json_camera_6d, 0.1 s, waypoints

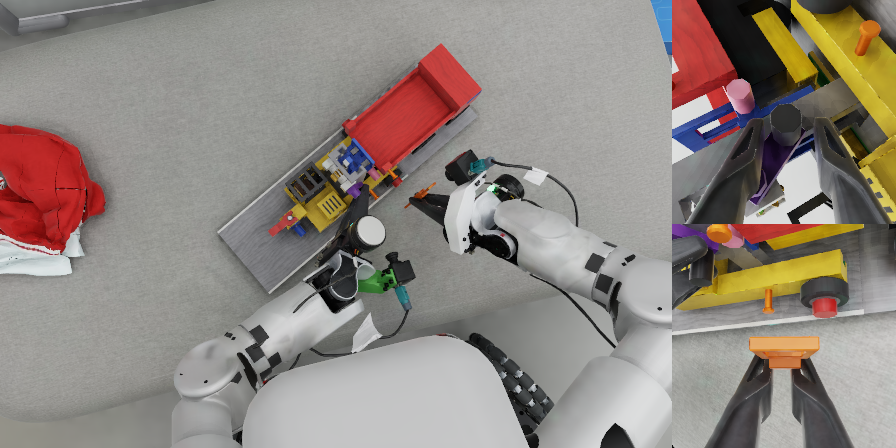R 113 -35 948, -69 -30 66, 69 -56 46, 9. L 36 -33 956, 24 -83 51, -39 39 83, 24. Camera 1023, 1 -9 -100
{"right": {"position": [0.113, -0.035, 0.948], "rotation": [-0.227, -0.771, -0.594, 0.688, -0.559, 0.463], "gripper": 0.009}, "left": {"position": [0.036, -0.033, 0.956], "rotation": [0.888, 0.399, 0.228, -0.391, 0.395, 0.831], "gripper": 0.024}}

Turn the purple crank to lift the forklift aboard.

{"right": {"position": [0.112, -0.035, 0.948], "rotation": [-0.228, -0.771, -0.595, 0.688, -0.560, 0.462], "gripper": 0.000}, "left": {"position": [0.036, -0.033, 0.955], "rotation": [0.887, 0.401, 0.231, -0.394, 0.392, 0.832], "gripper": 0.000}}
